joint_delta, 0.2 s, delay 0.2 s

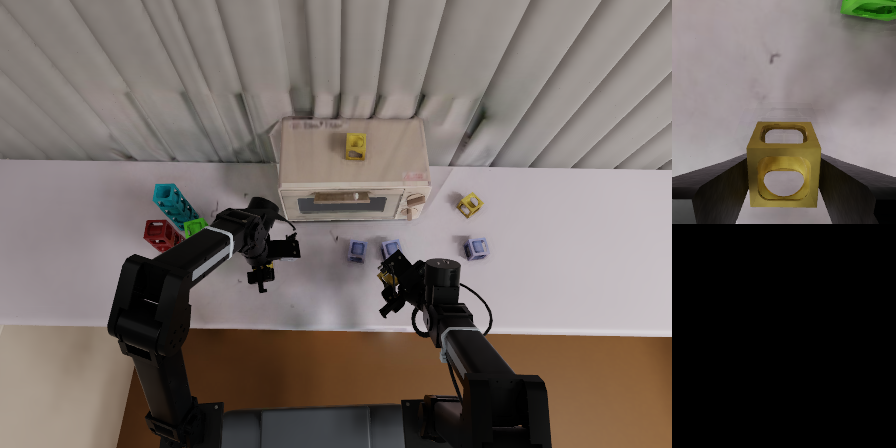R joints -3 81 25 5 -25 -34, 303 -186 98, 56 38 -74, -62 78 -6, 44. L joints -22 117 74 -45 -2 62, 347 128 62, 1 0 -100, 99 16 1, 44. Camera 56 -47 960, 41 -1 -91, -1 -100 0

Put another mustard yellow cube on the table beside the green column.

R509513504546377369480 L564557582472509618480
